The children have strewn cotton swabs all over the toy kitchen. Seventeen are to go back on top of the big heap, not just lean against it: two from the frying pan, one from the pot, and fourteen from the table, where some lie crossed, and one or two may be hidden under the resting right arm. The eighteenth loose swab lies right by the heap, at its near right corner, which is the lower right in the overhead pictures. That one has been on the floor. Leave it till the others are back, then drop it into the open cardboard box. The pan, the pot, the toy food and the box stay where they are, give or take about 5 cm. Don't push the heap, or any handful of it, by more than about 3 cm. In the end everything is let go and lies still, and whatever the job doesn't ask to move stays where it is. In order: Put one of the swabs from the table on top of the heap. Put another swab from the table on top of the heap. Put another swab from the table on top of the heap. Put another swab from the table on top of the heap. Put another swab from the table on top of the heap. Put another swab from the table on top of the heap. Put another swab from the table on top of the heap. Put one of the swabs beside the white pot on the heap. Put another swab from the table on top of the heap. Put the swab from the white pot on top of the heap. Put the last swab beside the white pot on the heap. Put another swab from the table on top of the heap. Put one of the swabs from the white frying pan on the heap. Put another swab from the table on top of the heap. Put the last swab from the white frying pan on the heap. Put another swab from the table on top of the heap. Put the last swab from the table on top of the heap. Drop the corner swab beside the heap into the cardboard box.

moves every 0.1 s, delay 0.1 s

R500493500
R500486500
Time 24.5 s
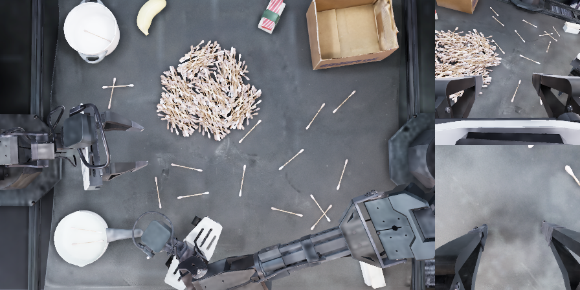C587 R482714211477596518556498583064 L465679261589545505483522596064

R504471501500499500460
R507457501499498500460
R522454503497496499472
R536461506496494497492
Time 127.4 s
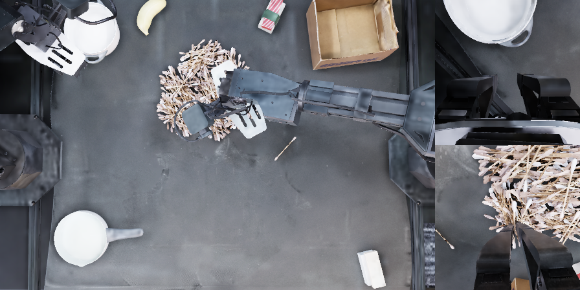C587 R512704283503600500455501589001 L421692304499600499418500557025

R498496502
R499497501
R499498500
hold
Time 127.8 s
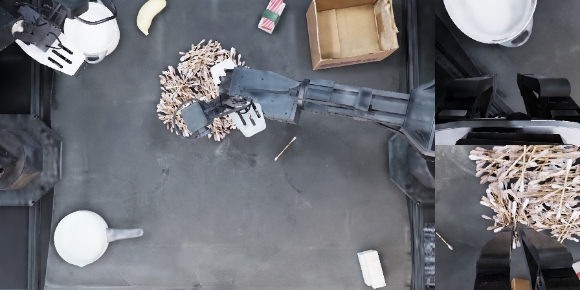C587 R512704283502600500456501590001 L421692304499600499418500557025

R500498500
R500498500
hold
hold
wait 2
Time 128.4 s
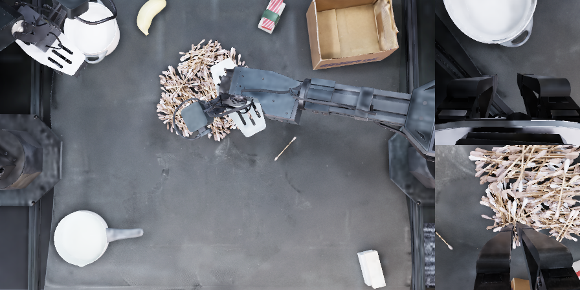C587 R511704283502600500456500590001 L421692304499600499418500557025

hold
R500500500500500500522
R501499500500500500522
R501498499500500500515
R501497499
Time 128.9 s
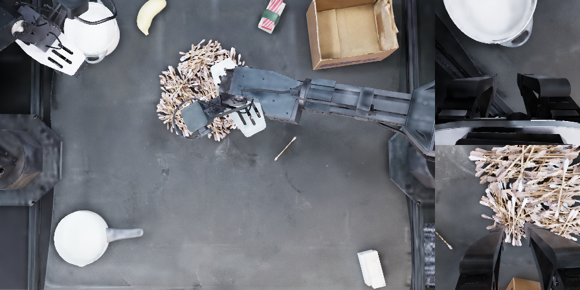C587 R511703283501600500456500590021 L421692304499600499418500557025

R507495494500498499500
R512493488500495499500
R527494474500488499500
R539499461500482499500
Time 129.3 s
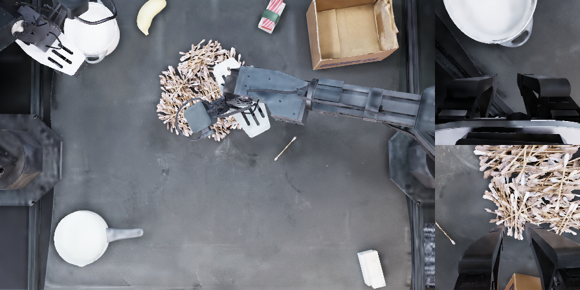C587 R514701282501600501454500589022 L421692304499600499418500557025

R547506450500478499500
R552513446500476499500
R546524454500479498500
R538532465500484498500
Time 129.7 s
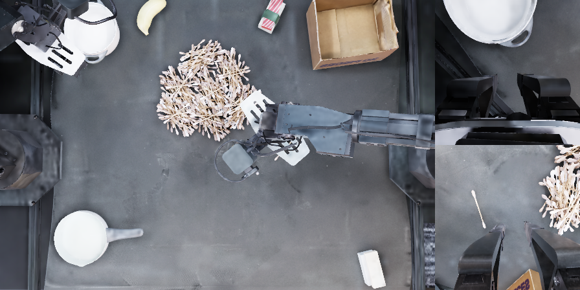C587 R529701267500600501434499575022 L421692304499600499418500557025

R525535479500490497500
R515533488500494498500
R510527494500497497500
R509525496500497496500
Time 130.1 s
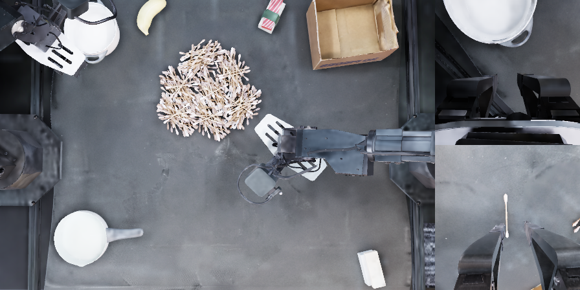C587 R535709261498600501427498568022 L421692304499600499418500557025

R508520496500498496500
R508516496500498496500
R508513496500498496500
R508512496500498496500
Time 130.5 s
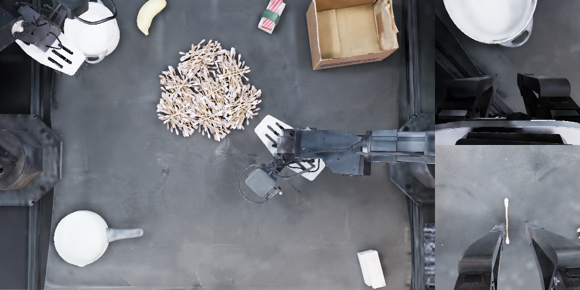C587 R535712261497600501426497568022 L421692304499600499418500557025

R508512496499498496500
R506508497499498497500
R504505498
R502503499
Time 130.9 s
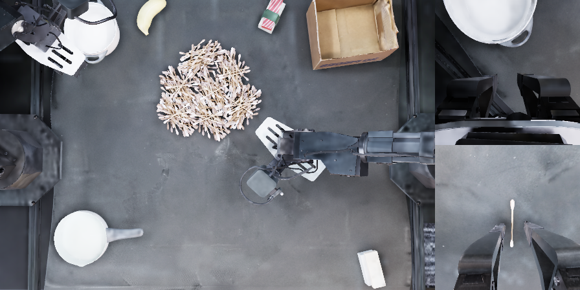C587 R537714260500600501425500567022 L421692304499600499418500557025

R501501499
hold
hold
R500501500500500500478
R501501499500500499478
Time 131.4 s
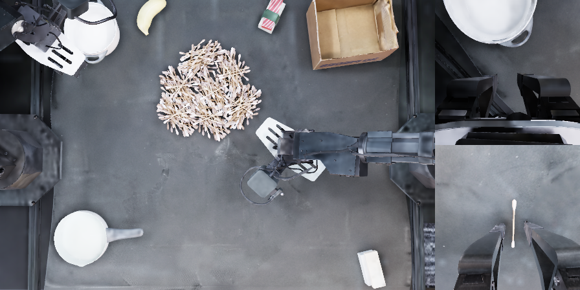C587 R537714260501600501425500566016 L421692304499600499418500557025

R501501499500500499490
R500500499
hold
hold
R500493499
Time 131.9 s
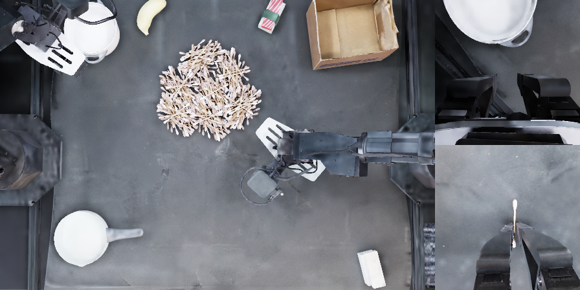C587 R537714260501600501425500566001 L421692304499600499418500557025

R500487499
R499467501
R495448503500502503499
R498435513500507504499
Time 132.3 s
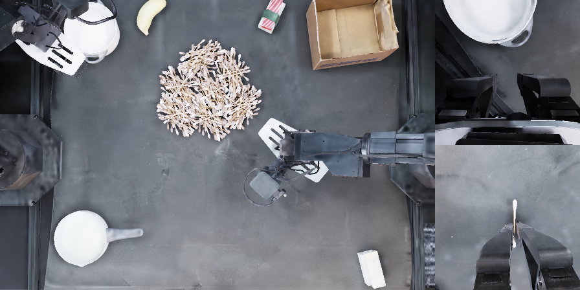C587 R540710260505600501425503566001 L421692304499600499418500557025

R503432522500513504499
R514443543501524503499
R523455557501532503499
R530471570501539503499
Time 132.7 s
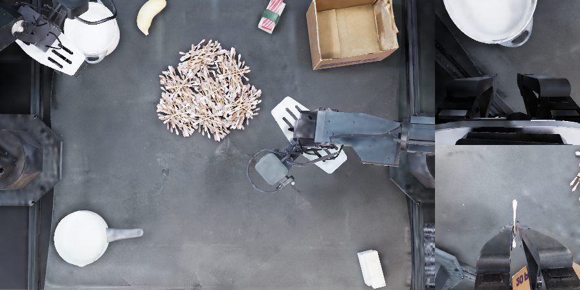C587 R544691268505600500438503578001 L421692304499600499418500557025

R534482576501543503499
R536490578501544503499
R539493578502544502499
R538494576502543502499
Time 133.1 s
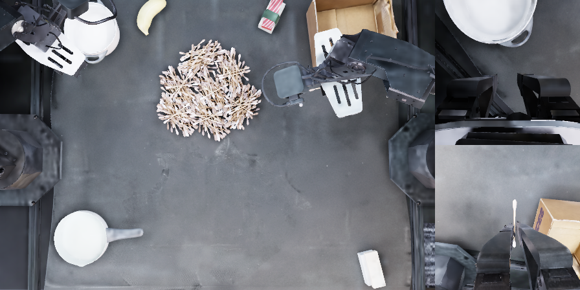C587 R556687293503600499484502599001 L421692304499600499418500557025

R536495575502542502499
R530497565501536501499
R526498556501530501499
R515508537502519501499
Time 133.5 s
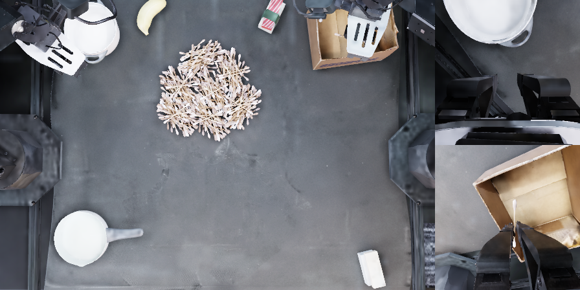C587 R568687316503600498530501595001 L421692304499600499418500557025

R508518525502512502499
R502530514502506502499
R502541507501503501499
R503538504
